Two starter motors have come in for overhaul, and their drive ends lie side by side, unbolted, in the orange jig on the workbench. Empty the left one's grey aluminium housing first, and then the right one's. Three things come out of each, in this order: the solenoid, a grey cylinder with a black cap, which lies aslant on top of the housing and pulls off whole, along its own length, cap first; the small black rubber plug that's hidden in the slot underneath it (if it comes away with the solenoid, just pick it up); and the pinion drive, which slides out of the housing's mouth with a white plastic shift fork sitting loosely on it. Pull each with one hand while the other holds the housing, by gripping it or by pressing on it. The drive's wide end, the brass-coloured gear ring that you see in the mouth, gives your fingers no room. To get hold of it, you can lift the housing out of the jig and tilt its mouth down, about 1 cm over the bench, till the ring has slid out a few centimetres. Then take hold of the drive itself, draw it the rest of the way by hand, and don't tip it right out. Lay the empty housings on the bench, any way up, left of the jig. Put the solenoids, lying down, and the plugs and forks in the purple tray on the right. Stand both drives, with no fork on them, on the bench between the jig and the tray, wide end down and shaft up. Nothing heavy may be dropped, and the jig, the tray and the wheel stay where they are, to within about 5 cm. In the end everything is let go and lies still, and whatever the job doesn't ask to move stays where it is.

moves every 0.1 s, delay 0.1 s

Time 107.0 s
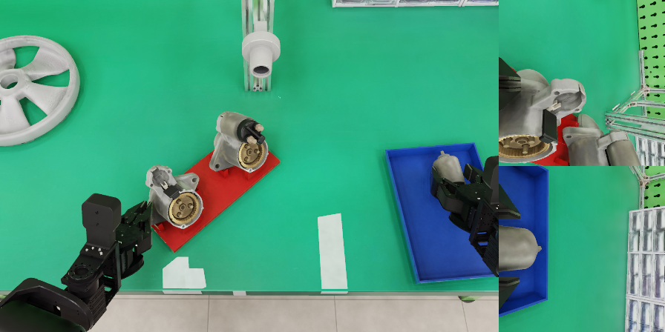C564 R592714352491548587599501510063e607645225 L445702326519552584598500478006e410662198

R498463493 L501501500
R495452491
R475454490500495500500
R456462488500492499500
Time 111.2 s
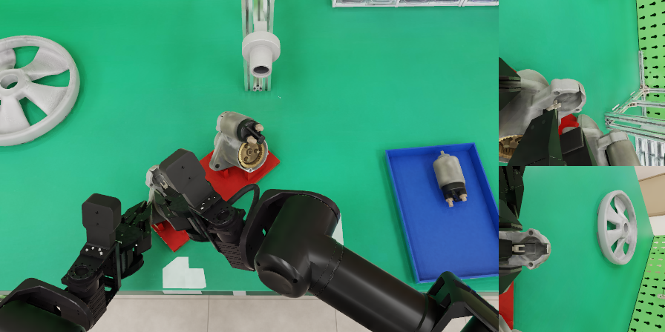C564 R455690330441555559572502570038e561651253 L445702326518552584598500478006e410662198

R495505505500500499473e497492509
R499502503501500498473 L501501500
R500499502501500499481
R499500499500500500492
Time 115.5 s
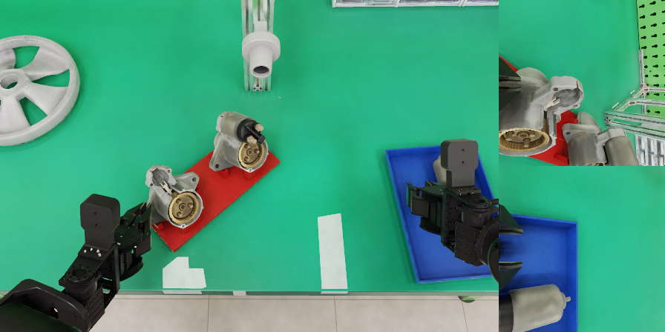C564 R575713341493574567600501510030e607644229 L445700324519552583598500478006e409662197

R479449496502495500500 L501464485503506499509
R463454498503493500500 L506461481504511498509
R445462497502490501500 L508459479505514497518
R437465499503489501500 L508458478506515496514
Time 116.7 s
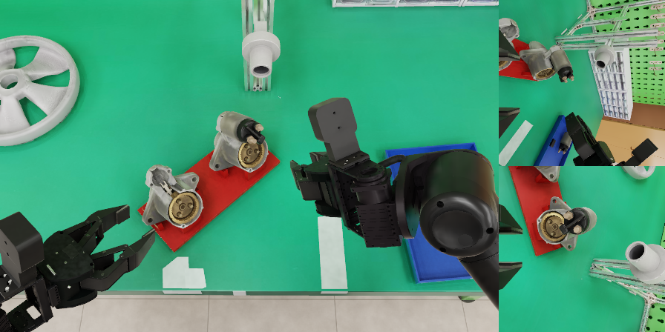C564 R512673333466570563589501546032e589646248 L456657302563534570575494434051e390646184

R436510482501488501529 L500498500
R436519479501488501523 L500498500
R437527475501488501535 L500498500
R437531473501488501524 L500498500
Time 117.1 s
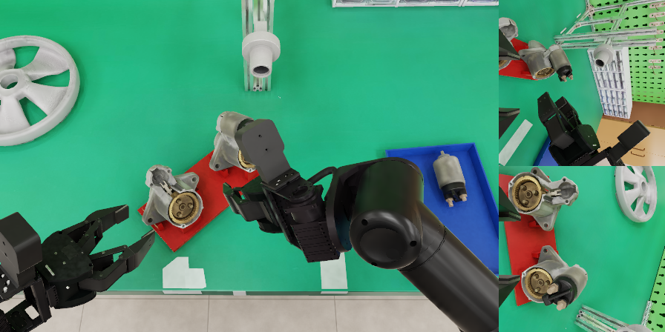C564 R487678326456568559580501560063e577648252 L456657301564534569575495434052e390646184

R447535479500490501526
R455536485500492500515
R474530496500496499509
R485523501
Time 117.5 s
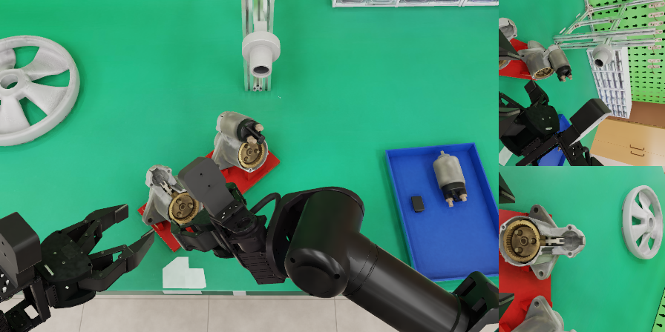C564 R468689320448566554573501568091e569651252 L456656302564534569575495434052e390646184

R495512505
R498504501
hold
hold
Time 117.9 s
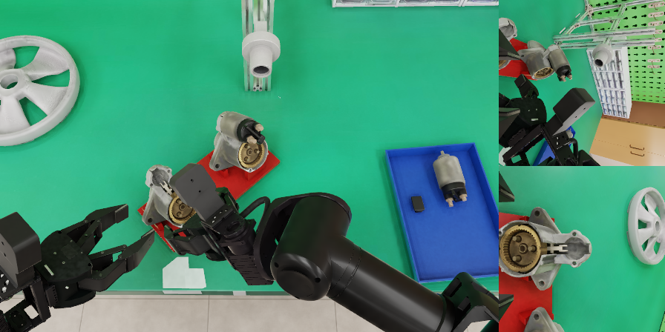C564 R465695320448567553572501569093e565652252 L456656301564534569575495434052e390646184

hold
R495505504
R491510508
R485518514
R482522519500499501500
R483521516
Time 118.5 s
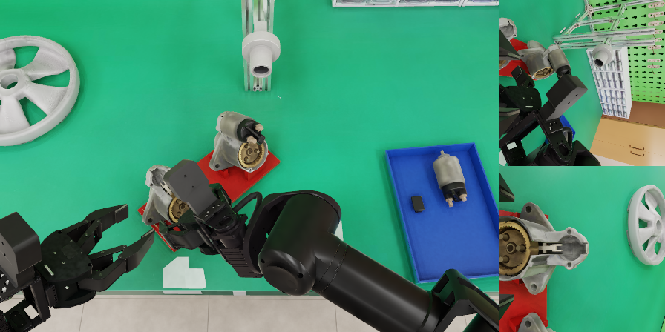C564 R460699325447566553572501570093e561651254 L456656301564534569575495434052e390646184

R487518513
R489513510e487491509
R492510508e490491509
R498505506501500498460
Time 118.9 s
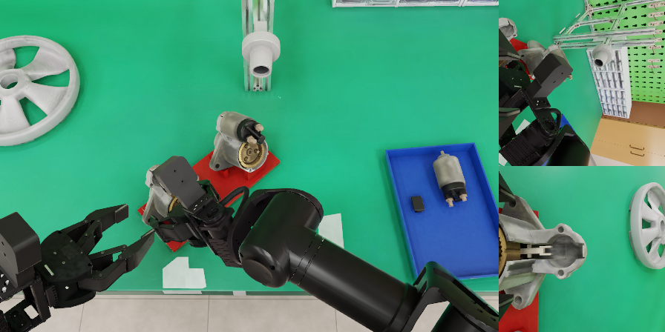C564 R455706330446566553571502570093e555649256 L456656301564534569575495434052e390646184

R499501501500500499460
R500500500500500500460
R499500499500500500460
R499500499500500500460
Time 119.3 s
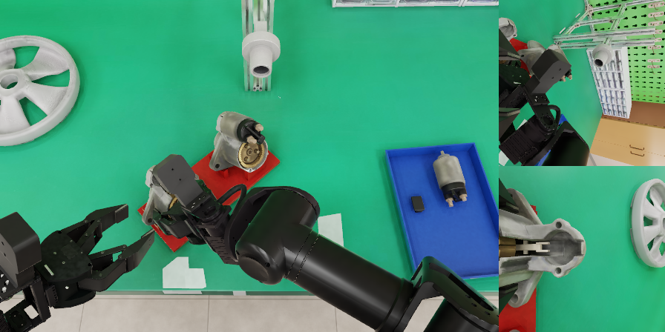C564 R455707331447566553572501570074e554648257 L456656301564534569575495434052e390646184

R499500499500500500460
R497492501
R496484503
R497472504503500503490
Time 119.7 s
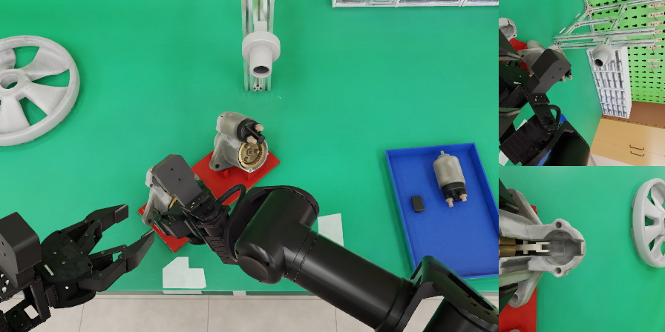C564 R455707330448568553572501570074e554648257 L456656301564534569575495434052e390646184

R498461506506500506490
R509454505513502512490
R519454501519503517490
R529465494523503521490e554518466
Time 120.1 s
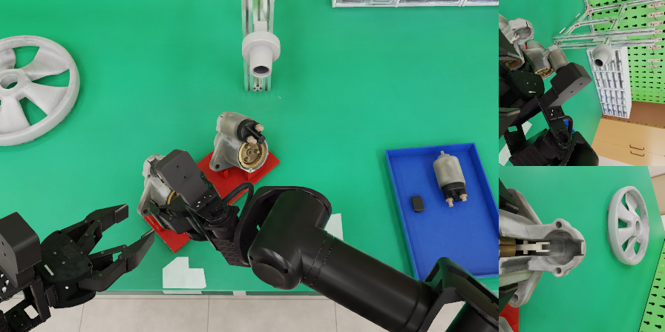C564 R457693331442555560572500569074e562649255 L456656301564534569575495434052e390646184

R533474489525503522490e547519459
R536480484525503522490
R535480484524503523490
R531482487522503521490
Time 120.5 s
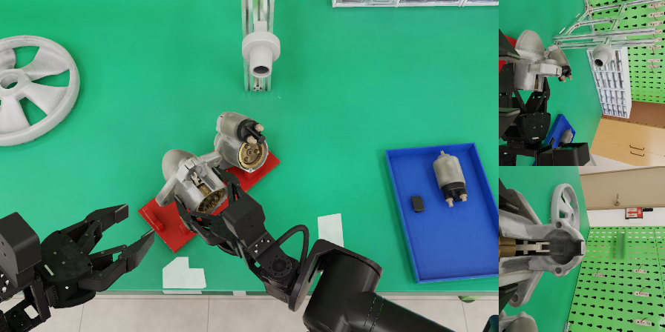C564 R469681328434509575575499566074e577657240 L456656301564534569575495434052e390646184

R529485490520504518490
R520486495514503514490
R512488497509502510490
R503494499503499502490
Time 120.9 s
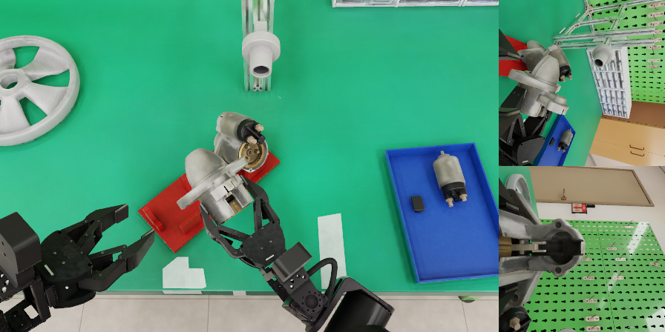C564 R479677324439477576578500563074e575661232 L456656301564534569575495434052e390646184

R496499499497497497490
R489504498491494491490 L506506506
R483507495487492487490 L512512512
R482506494487491487490 L517516516
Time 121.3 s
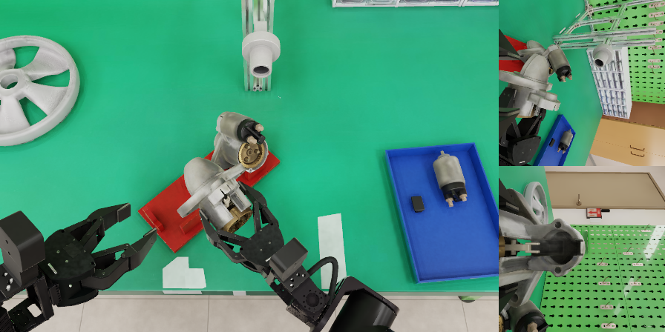C564 R477684323433493574574500567074e579660232 L457658303564534569575495434052e390647186

R482504495487491488490 L519517518500499500500
R487499499492493491490 L518516517
R490492501496495494490 L517514515
R494489503 L510507510
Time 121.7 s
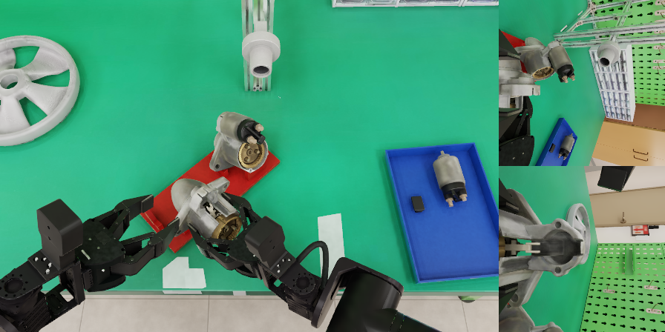C564 R472691320427520565567501574074e584656237 L463665309563534570576495435052e392650192

R496487503 L505502504
R498487504503500502490
R498488504502500502490
R498491503
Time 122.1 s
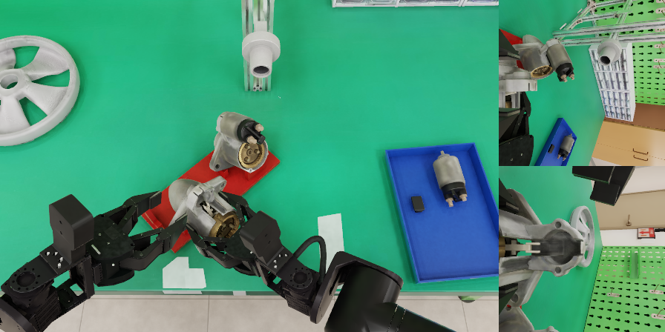C564 R471690320426521564566501575074e585655239 L465666311563534570575495434052e393652195

R499494502
R500496502
R500497501
R500498501
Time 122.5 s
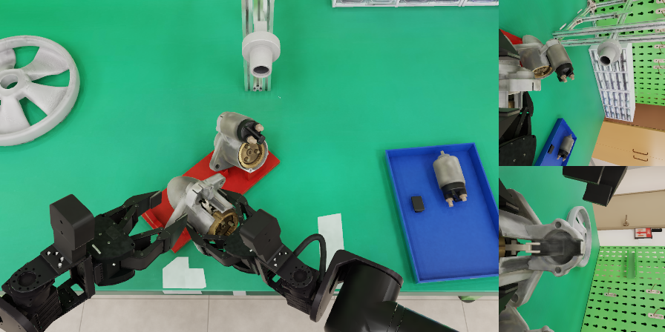C564 R471689320426520564566501575074e585654239 L465666311563534570575495435052e393652195

hold
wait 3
L506504508499501500500
L512508516498501499500
L519510523
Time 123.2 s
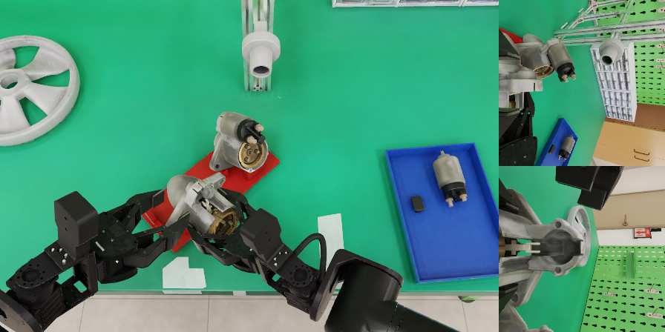C564 R471688320426520565566501575074e585654239 L466667313563535569575494434052e394653198

L523511526
L521508521
L516505515
L507502508500500499460
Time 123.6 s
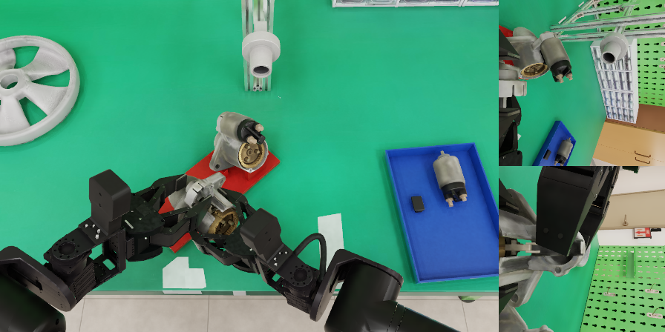C564 R471688320426520565566501575074e585654239 L474671322564535569575493434052e399657207

L503500502500500499460
L500499500500500500460
L500499500500501500474
L501499500500501500474
